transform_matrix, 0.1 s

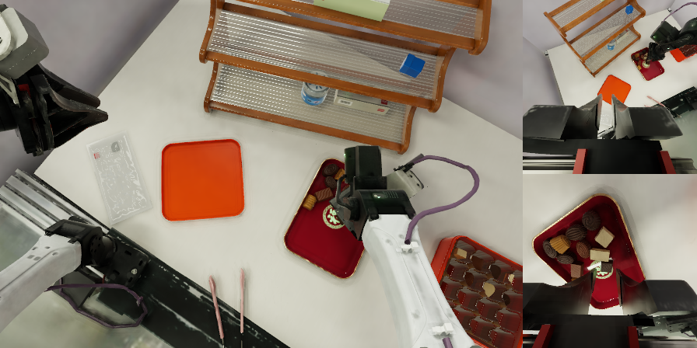R 354 -108 40, 34 -15 -93, -40 -92 0, 39. L 207 283 372, 80 -36 -48, -40 -92 1, 20. Camera 150 -1 762, 24 14 -96, 53 -85 1
right matrix: 0.852 -0.400 0.336 0.354 -0.371 -0.916 -0.151 -0.108 0.369 0.004 -0.929 0.040; gripper: 0.039
left matrix: 0.440 -0.402 0.803 0.207 -0.184 -0.916 -0.358 0.283 0.879 0.010 -0.477 0.372; gripper: 0.020

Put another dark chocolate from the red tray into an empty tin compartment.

right matrix: 0.852 -0.398 0.339 0.357 -0.369 -0.917 -0.150 -0.107 0.371 0.002 -0.929 0.030
left matrix: 0.441 -0.403 0.802 0.207 -0.184 -0.915 -0.359 0.283 0.879 0.011 -0.477 0.372
